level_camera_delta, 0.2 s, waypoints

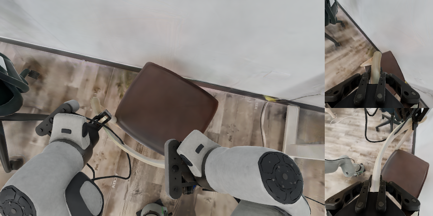R 33 609 -56, -38 93 -3, -1 2 100, 27. L -192 615 93, 10 84 54, 77 -41 49, 30. Camera 1295, 0 98 19, 100 0 0

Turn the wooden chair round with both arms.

R528476517498480502473 L504481464506477500470
